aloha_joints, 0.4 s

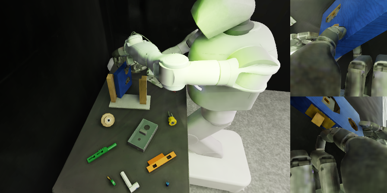R joints 25 -44 43 74 -60 -22 30, 511 -216 101, 52 84 -19, -85 53 1, 0, tips -43 -88 190, -42 -92 190, -29 -73 101, -9 -76 96, 11 -84 87. L joints 98 -4 -10 63 -91 34 -23, 549 -110 203, 14 13 -98, 93 -37 8, 26, tips -44 79 195, -45 115 195, -23 80 98, -2 81 92, 15 86 84. Camera 364 727 826, 4 -70 -72, -100 -5 0
[1.703, -0.062, -0.166, 1.106, -1.594, 0.590, -0.408, 0.27, -0.044, 0.079, 0.195, -0.045, 0.115, 0.195, -0.023, 0.080, 0.098, -0.002, 0.081, 0.092, 0.015, 0.086, 0.084, 0.441, -0.775, 0.747, 1.298, -1.049, -0.382, 0.528, 0.00, -0.043, -0.088, 0.190, -0.042, -0.092, 0.190, -0.029, -0.073, 0.101, -0.009, -0.076, 0.096, 0.011, -0.084, 0.087]

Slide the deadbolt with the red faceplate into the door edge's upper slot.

[1.703, -0.062, -0.166, 1.106, -1.594, 0.590, -0.408, 0.00, -0.044, 0.079, 0.195, -0.045, 0.115, 0.195, -0.023, 0.080, 0.098, -0.002, 0.081, 0.092, 0.015, 0.086, 0.084, 0.405, -0.819, 0.769, 1.320, -1.024, -0.379, 0.542, 0.43, -0.052, -0.067, 0.200, -0.050, -0.111, 0.199, -0.029, -0.073, 0.101, -0.009, -0.077, 0.096, 0.011, -0.084, 0.087]
